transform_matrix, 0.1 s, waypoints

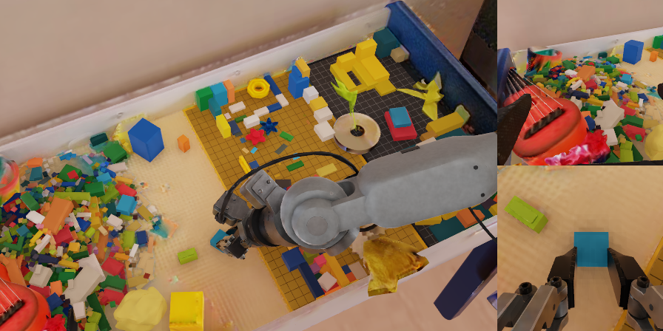R 502 41 16, 43 26 -86, 51 -86 0, 28. L 437 351 172, 93 -24 -26, -25 -97 2, 100. Camera 65 198 952, 50 -23 -83, -42 -91 0
right matrix: 0.746 0.508 0.431 0.502 0.437 -0.862 0.258 0.041 0.502 -0.004 -0.865 0.016; gripper: 0.028
left matrix: 0.259 -0.246 0.934 0.437 -0.048 -0.969 -0.242 0.351 0.965 0.018 -0.263 0.172; gripper: 0.100

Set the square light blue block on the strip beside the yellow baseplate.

right matrix: 0.810 0.344 0.474 0.499 0.296 -0.939 0.176 0.037 0.505 -0.002 -0.863 0.028; gripper: 0.000
left matrix: 0.259 -0.247 0.934 0.436 -0.048 -0.969 -0.243 0.351 0.965 0.019 -0.263 0.172
